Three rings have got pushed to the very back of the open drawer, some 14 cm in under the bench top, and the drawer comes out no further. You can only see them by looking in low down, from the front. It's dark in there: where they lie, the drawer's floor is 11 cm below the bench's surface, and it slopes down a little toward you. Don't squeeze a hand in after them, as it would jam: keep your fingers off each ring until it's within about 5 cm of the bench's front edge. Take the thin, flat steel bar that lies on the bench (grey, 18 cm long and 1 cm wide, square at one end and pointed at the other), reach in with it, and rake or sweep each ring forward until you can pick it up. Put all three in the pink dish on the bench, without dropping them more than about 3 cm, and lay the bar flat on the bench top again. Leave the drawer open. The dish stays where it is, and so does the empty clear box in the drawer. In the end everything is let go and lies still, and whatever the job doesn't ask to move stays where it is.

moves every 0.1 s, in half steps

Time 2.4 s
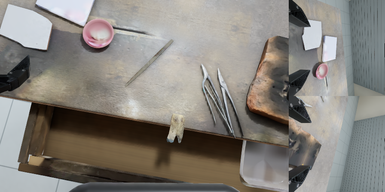C578 R591665302488556582599498516103e568656179 L426669316531558576593498464104e427660196

R485510477506490489460 L523506495500504500460
R470522455509482476460 L549514490502510500460
R464540434504482472460e474428368 L563518487502512498460
R459542433505480474460e492412373 L562522485500510498460e496486464
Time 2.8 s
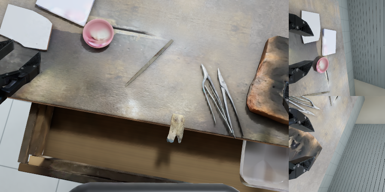C578 R585667295488551585594479526061e563648163 L435671315535556575591498458061e429659193

R459544431504478472460 L562518485502512500462e486484464
R461546431504478472464 L557520482500512500472
R461542433505478474478e518404423 L560522483500512498486
R462542435505480474490e537402435 L562518485502512500495e481484475
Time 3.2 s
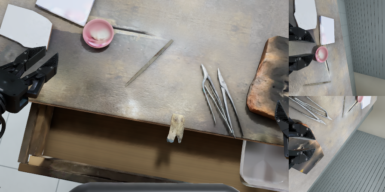C578 R578672284485547587582457537022e563631146 L448674313542555573587499451029e428656187

R457544431505478474500 L560522483500510500500e471482478
R457542433505478474500 L557524482498512500500
R462540435505478474500e539428473 L560522485500514500500
R462536438507478474500e555430480 L560522485502512500500
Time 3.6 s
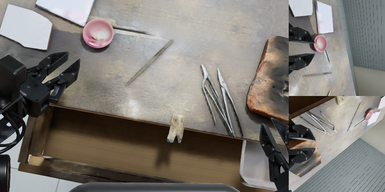C578 R570678272482544588564438545020e569617139 L460677311548554570583500444028e424654184

R459544439506476472500 L560522483500512498500e470488494
R462546447507478474500 L560524483500512498500e463488500
R471546461509482476500e531484504 L556526486500512502500
R477544470513484475500e537492509 L560528483500512500500
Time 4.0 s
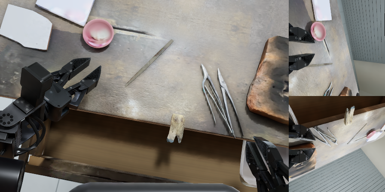C578 R564687263478541588542423547020e574611138 L472681308553553566578499438028e420652184

R479544476515482472500 L556528486500512500500
R482544481517484474500 L550530487500510500500e477496509
R484544491519486475500 L545532490502506500500e478496511
R484548493517486474500 L539536490500506500500
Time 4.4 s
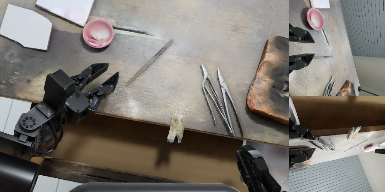C578 R560696259475535590519410540020e577615140 L482687306557552564575500433028e418652185

R487544497515488476500e516528517 L534536489498506500500
R491536498514490481500e520524518 L527528494
R489530496511490485500 L524524497500504500500
R496518499507496492500 L514514497e486500511
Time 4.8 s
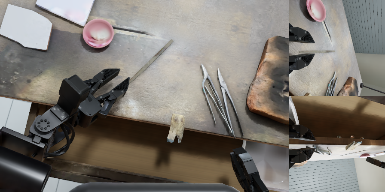C578 R559702258473529592504405532020e578620143 L487692305559552562573499431028e418653186

R498516500505496493500 L510512498e484498510
R496516501506496491500 L510512498
R496516501505496493500 L512514498
R496514501505496493500 L510510500500502500500
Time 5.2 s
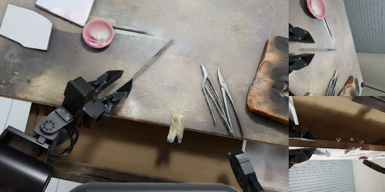C578 R558705258471528592498404528020e578622144 L489694304559552562572500431028e416653187

R498512500505496493500 L508510500
R498512500505498495500 L508510498
R496512499505496493500 L508512498500502500500
R496508501e509504506 L506508499e488498509
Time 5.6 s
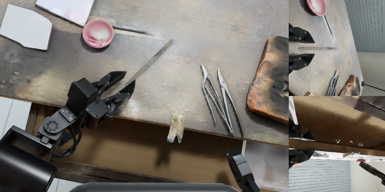C578 R557708258470526592492404525020e578624145 L491696304560551561572499430028e416653188

R500504502e511500504 L502504500e487498507
hold
hold
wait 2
L502506500498500502500
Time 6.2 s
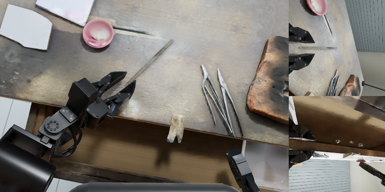C578 R557708258470526592492404525020e579624146 L491696304560552561571500430028e415653189

L502510502497500505500
L502512502495500505500
L501504504
L501502504498500502500
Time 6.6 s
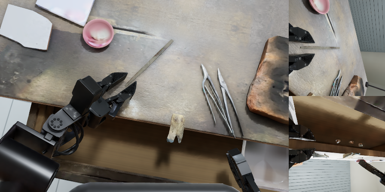C578 R557708258470526592492404525020e579624146 L491699304559555559571499430028e415654191

L503508504497500505500
L503506504
L503504504
L500508500
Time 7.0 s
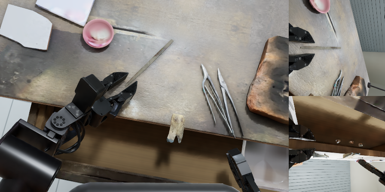C578 R557708258470526592492404525020e579624146 L491700304558557558571500430028e416655192

L500510500
L500510500
L500512500
L500510500
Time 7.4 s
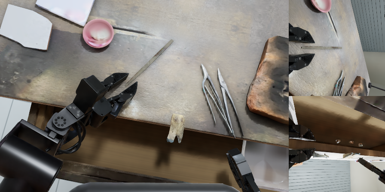C578 R557708258470526592492404525020e579624146 L492702305558557559571500430028e416655192

L500512498
L498516498
L497518496e493498506
L497522495e491498506
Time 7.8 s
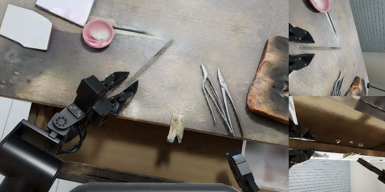C578 R557708258470526592492404525020e579624146 L492702305558555560571501430028e415655192

L500500500500500500500
L500500500
hold
hold
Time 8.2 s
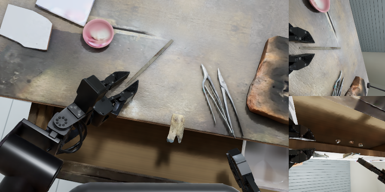C578 R557708258470526592492404525020e579624146 L492702306558555560571501430028e415655193

L500502498500500500472
L500502498500500500472
L500504498500500500482
L500504498500500500494
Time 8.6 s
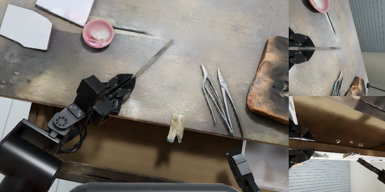C578 R557708258470526592492404525020e579624146 L492701306558555560571501430006e415655193

L500504498500500500494
L500504498498500500494
hold
hold
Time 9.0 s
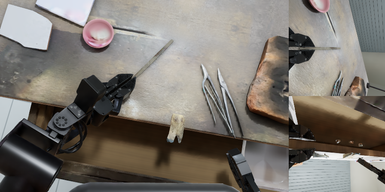C578 R557708258470526592492404525020e579624146 L492701306558555560571501430006e415654193

hold
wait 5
L497456495
L494410489
L486412474506508499494
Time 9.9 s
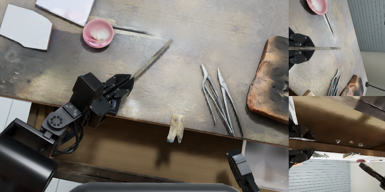C578 R557708258470526592492404525020e579624146 L491692303559556558571500429007e413653192

L476448454506516499494
L466480438500518502494
L466486438502518500494
L466496434502518500494
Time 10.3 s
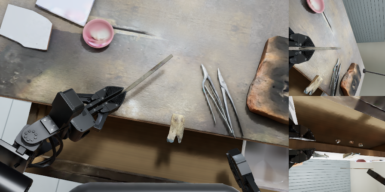C578 R557708258470526592492404525020e579624146 L486687291567554551561501420007e403644184

L461506431498516502494
L474504454498510502494
L476502456500510502494
L474496444502516500494
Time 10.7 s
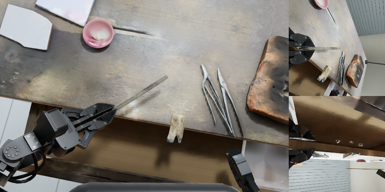C578 R557708258470526592492404525020e579624146 L481687281571554545553501415007e397634177

L465504432498518500494
L474506454498510502494e494460471
L474510454498510502494e497464474
L474506444500516498494
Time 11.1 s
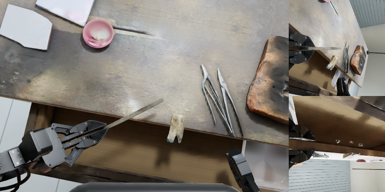C578 R557708258470526592492404525020e579624146 L476688270575555536543501410007e394624172

L466514434500518500494
L477512458500512502494
L488534470497506507494
L495552475498506509494
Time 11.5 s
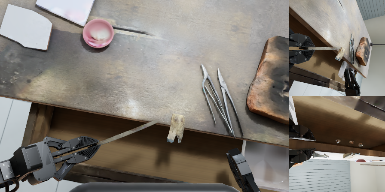C578 R557708258470526592492404525020e579624146 L472694261576558530536501407007e392619170

L498562470496506509494
L508562488498502509494
L517562505498500509494
L523562513498502509494
